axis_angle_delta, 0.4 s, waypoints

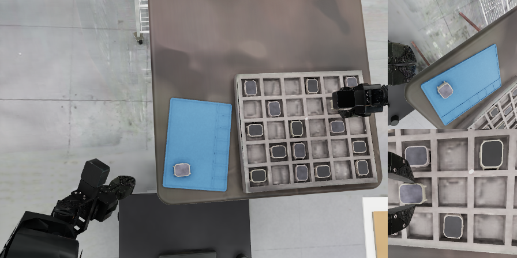R 473 -428 -102, 11 -4 -99, 99 7 11, 39. L 247 232 -83, 28 -52 -81, -56 -77 30, 0. Camera 281 190 843, 12 -15 -98, -2 -99 14

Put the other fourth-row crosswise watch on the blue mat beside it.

right position: -6.2 14.7 1.4; rotation: 0.96 -0.19 0.20 0.9; gripper: 2.8
left rotation: -0.57 0.82 0.03 0.1
